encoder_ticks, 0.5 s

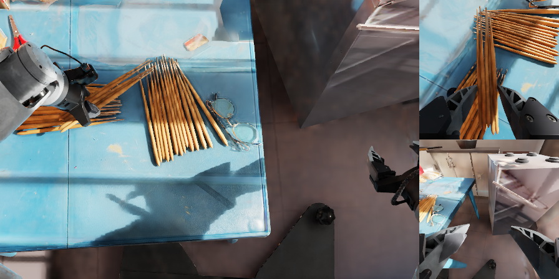R joints -118 -80 124 -134 -1 50 47, 356 -303 158, 78 22 -59, 25 -97 -3, 79. L joints 3 -25 24 -84 -49 33 -37, 441 319 53, 17 -24 -96, -82 -57 0, 38. Camera 97 30 1099, 26 2 -97, 8 -100 0
704,1143,3455,528,2036,2614,2587,79,2086,1765,2326,1088,1494,2422,1624,38

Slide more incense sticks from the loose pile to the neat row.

704,1143,3455,528,2036,2614,2587,79,2097,1693,2343,1306,1698,2160,1397,33
